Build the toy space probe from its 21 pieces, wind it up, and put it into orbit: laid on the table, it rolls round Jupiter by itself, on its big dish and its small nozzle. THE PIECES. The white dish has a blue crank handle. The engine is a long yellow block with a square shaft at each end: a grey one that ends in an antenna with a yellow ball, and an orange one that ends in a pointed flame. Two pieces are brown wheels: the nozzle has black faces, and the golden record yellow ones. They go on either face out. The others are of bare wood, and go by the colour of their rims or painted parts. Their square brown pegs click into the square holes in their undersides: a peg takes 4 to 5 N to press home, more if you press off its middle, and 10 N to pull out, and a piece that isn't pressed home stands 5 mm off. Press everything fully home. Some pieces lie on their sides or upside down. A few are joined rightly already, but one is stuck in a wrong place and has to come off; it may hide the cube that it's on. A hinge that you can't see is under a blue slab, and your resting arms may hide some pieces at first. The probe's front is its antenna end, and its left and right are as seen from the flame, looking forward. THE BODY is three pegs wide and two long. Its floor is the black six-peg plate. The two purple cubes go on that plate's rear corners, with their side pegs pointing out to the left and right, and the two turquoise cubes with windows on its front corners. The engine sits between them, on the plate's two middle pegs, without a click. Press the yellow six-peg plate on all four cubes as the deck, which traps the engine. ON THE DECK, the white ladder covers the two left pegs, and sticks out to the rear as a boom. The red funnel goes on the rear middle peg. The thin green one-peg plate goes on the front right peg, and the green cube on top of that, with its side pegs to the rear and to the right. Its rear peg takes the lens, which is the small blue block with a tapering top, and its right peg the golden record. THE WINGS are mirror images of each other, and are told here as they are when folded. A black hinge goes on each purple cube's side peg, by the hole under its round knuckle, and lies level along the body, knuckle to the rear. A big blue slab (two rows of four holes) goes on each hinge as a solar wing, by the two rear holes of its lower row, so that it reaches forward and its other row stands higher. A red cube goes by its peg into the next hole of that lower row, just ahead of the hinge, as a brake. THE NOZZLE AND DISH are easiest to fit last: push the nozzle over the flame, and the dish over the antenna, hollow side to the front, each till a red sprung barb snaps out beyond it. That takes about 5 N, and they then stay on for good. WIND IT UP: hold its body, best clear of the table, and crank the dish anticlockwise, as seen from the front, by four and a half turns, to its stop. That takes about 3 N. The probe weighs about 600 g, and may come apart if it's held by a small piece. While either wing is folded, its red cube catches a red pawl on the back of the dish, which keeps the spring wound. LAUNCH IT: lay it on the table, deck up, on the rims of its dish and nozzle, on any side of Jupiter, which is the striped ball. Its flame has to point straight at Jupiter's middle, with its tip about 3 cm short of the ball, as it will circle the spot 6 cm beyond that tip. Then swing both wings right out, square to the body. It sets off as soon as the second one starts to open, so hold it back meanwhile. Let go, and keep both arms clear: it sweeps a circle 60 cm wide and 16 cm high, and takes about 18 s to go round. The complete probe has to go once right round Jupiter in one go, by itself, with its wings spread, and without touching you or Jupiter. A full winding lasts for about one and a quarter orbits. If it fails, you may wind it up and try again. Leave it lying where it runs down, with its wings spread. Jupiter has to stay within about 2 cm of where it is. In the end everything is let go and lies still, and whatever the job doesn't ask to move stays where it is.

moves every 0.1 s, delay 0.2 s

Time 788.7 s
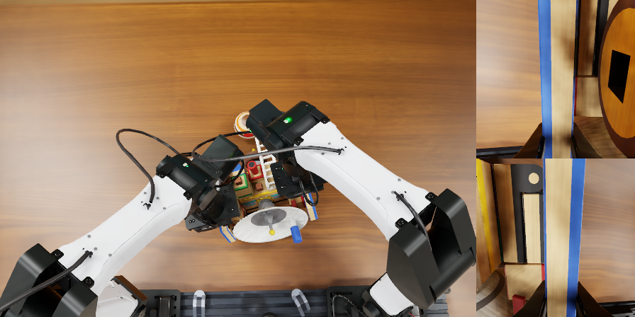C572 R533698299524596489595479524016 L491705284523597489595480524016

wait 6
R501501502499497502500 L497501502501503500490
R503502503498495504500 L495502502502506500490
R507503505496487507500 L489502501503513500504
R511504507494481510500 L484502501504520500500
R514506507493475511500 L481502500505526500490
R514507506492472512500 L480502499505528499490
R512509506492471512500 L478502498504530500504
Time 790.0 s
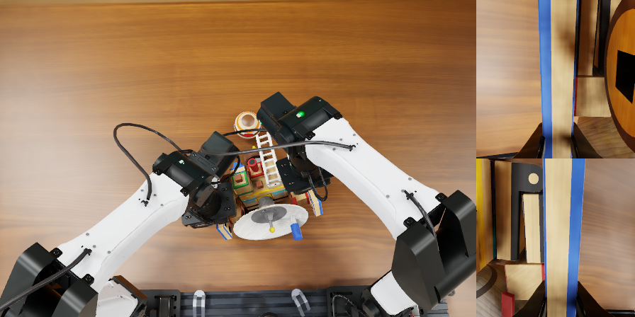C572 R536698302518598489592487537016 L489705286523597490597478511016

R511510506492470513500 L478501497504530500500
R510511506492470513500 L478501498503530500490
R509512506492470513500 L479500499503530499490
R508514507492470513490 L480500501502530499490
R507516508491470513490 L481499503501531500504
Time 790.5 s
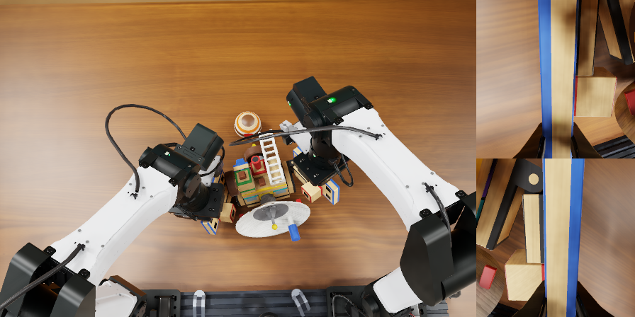C572 R541699307508599487576502565016 L482705288521597490595477479016

R506518510491470513504 L482498504501531500490
R504519512492471514500 L483498506502531499494
R502517515493471515500 L484496509503531499494
R500517516493471515500 L485495511503531499494
R497516516493471514500 L485497513503531497490
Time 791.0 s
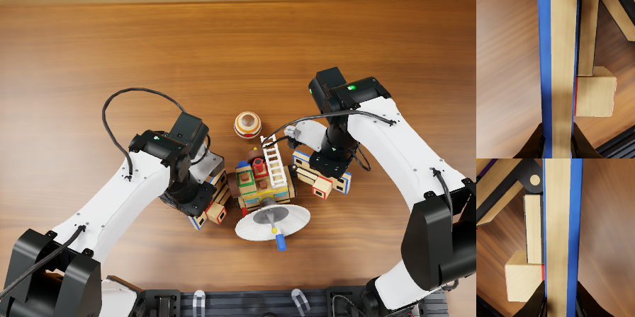C572 R545703311500598481549517586016 L477705291519597484582475448016

R495514514493470513500 L484499514503530495490
R492514512494471512500 L485500514503530494490
R491514512494471512500 L486500513503531494490
R491514511493471512500 L489500513503531493490
R490514510492471512500 L490500514503531493490
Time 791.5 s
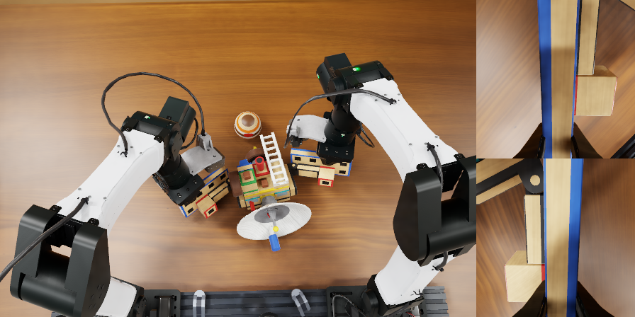C572 R545705318497597478515522596016 L472707297519596480559473424016

R488515509492471512500 L491500515503531492490
R486515508493470512500 L493500516503530492490
R486514505493474511500 L495499513503526492504
R487514503493478510500 L496498509503522493500
R489512499493485508500 L496496504502515496490
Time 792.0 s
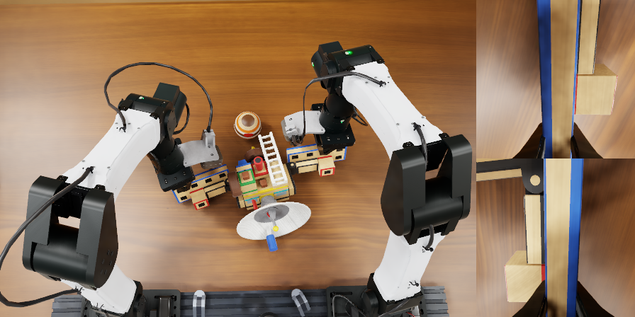C572 R543706324497596474482525595016 L470709304520595477529472408016

R491512496493490506500 L496494501501510498490
R492511494493493505516 L497494499500507499516
R492512494493494504517 L497494499500507499517
R494513494493495503510 L498494501502505498512
R497516491492497501500 L499493504503503498500
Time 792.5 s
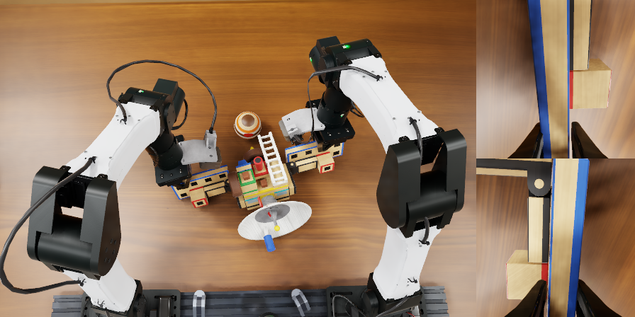C572 R541705326494596474471523593031 L469710304519594473518470406031

R498517490492498500500 L500493504503501499500
R499517491492498499500 L500494504
R500503492494499499518 L500484504502499499518
R500486494496500499518 L500473503502499499518
R500465500500500500509 L500459503503499499509
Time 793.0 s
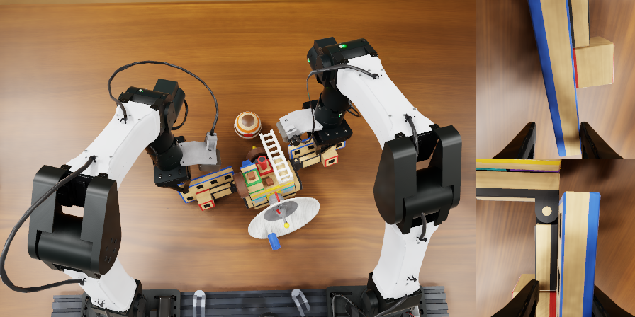C572 R540708324494594468468529590041 L469708304519594473515470406041

R499454502 L501450503503500499500
R499459504507500502500 L502450503503500499500
R499467505513500504500 L502453504504500499500
R500471503515501505500 L502459502503499499500
R501466502519501506500 L502455502509499497500
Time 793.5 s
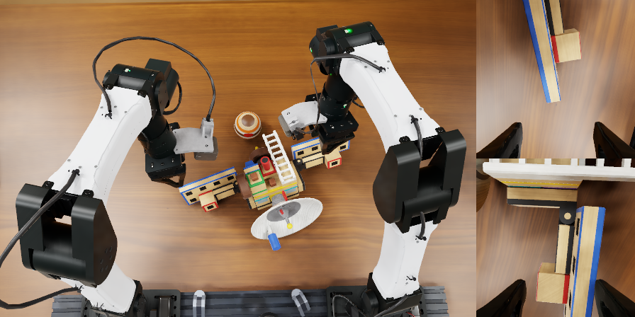C572 R540696324494594468468529590050 L468689304519594473515470406049

R503465499520501506500 L503449502515499494500
R504468498516501505500 L503461500513499495500
R504472496511501504500 L503478499508499496500
R504479496508501503500 L503495498
R504484497506502502500 L503501497
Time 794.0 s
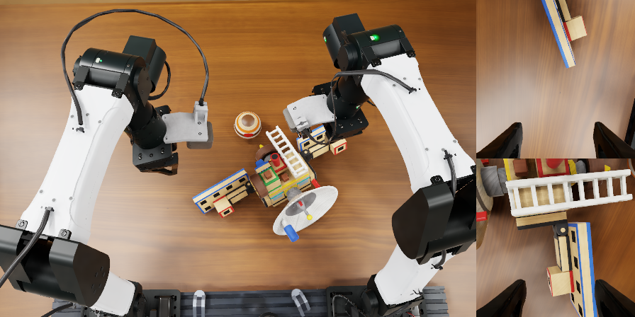C572 R539683325486599490465504594050 L468673306522597487514484402049

R504484497506502502500 L503501497
R504485498506502501500 L504501497
R504485498506502501500 L503501497
R504485498506502501500 L503501498
R504484499506502502500 L502502498
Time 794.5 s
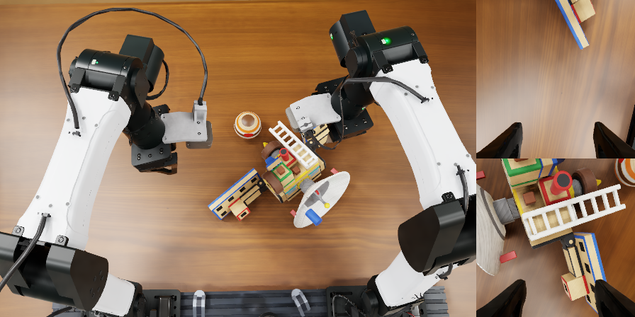C572 R539679324484599495465499594050 L468673306523596487514484402050

R504485499506502502500 L501502498
R504487500505502501500 L500502498
R504489500504502501500 L500502498
R504490500504502501500 L500502498
R504490501504502501500 L500502498
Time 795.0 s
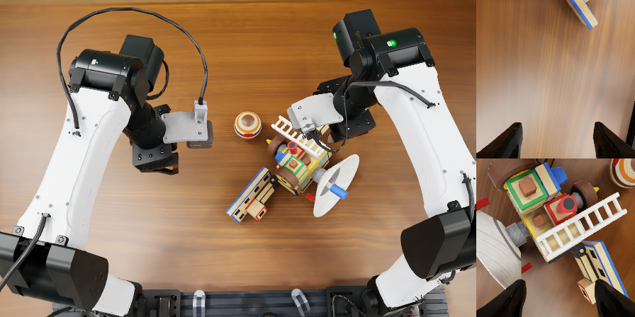C572 R539677324483599497465497594050 L469672305524596487514483402050

R504490501504502501500 L500502499
R504492500503502501500
R504495501
R502498501
hold
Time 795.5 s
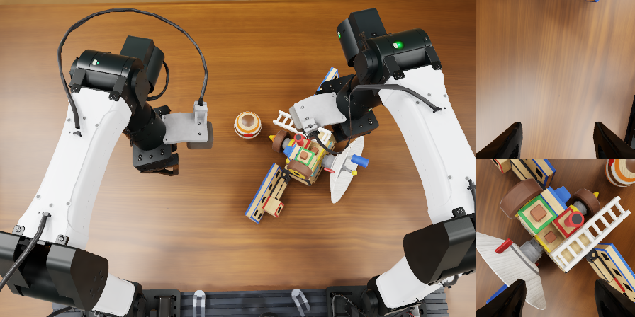C572 R540674324482598500466494594050 L469673305524596486514483403050

hold
R512492500503504499500 L491494502505498501500
R524483498507508499500 L483488504510495501500
R533476497509510499500 L476483505514493501500
R538478492510512497500 L471482506516491502500
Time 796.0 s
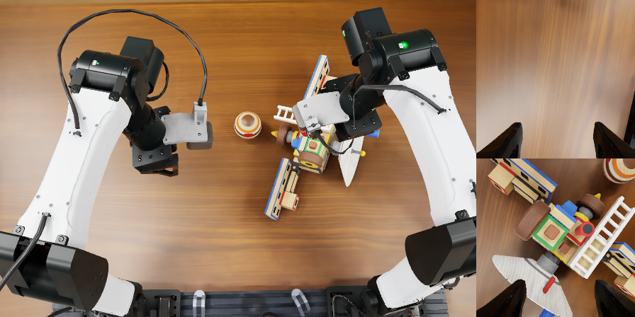C572 R543672324481598503469491595050 L467672305525596488516484403050

R540487490509513496500 L470486505515491504500
R538496489507512495500 L472490504512492505500
R540500486506513494500 L469492503512491506500
R541503484506514494500 L465493503513490507500
R537505485505512494500 L467493501512490507500
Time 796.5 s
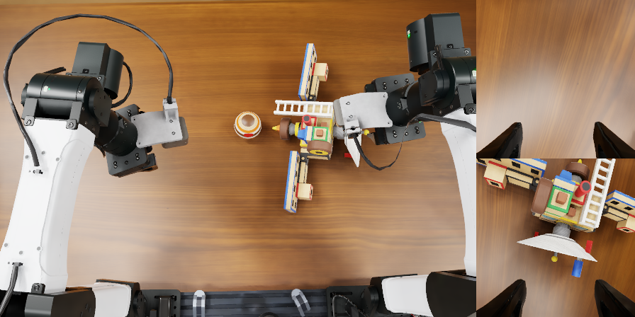C572 R557662322483596524486473595050 L458667306524597510528503404050

R536507482505513494500 L463493499512488509500
R537510480506513493500 L458494497513486510500
R529511483503511494500 L464496497510488509500
R529512481503511493500 L467497495509488509500
R532516480504513493500 L466498496509488509500
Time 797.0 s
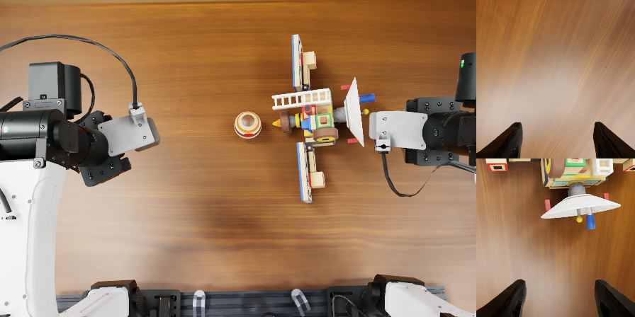C572 R572660315493592540501460592050 L445665305513595529543521412050

R529517481502512494500 L470499496507489508500
R527516480502512494500 L471498494506489508500
R525518482502511494500 L472499493506489508500
R521519484500509494500 L475499494505490507500
R513515490498505496500 L476498494505491507500
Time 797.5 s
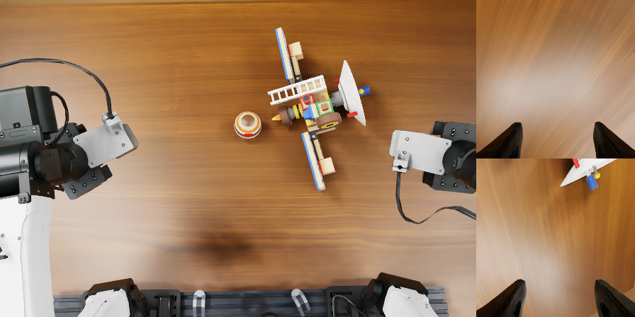C572 R582662309505586550513450585050 L435665303502592540552533421050

R508513496496503497500 L477498495505491507500
R506513499495502498500 L478499495504492507500
R505513499495502498500 L481498495503493507500
R505513499495501498500 L482498496503493506500
R505512499495501498500 L483499496502494506500
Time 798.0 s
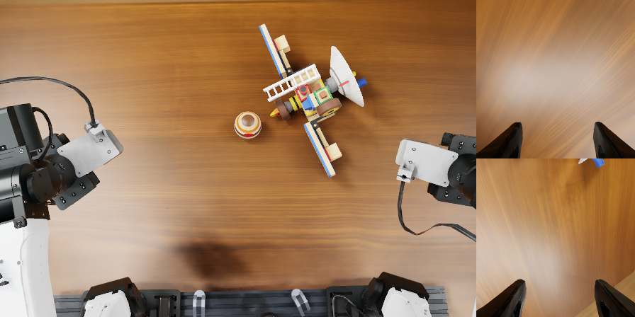C572 R584662306509585552516448584050 L429665300493589545558540429050

R504510499496501499500 L484499496502494506500
R502507500 L484499496502494506500
R501504500 L484498496502494505500
L487498497502495505500
L490498499501497504500
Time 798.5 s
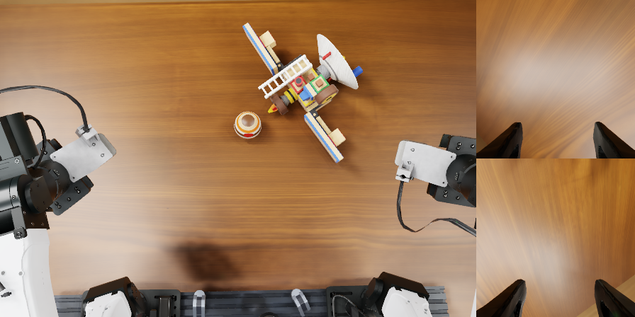C572 R585665306511587548516451585050 L425665299488588546560544433050

L492498499501497503500
L493498500501498503500
L493498500500498503500
L493498500500498503500
L494498500500498503500
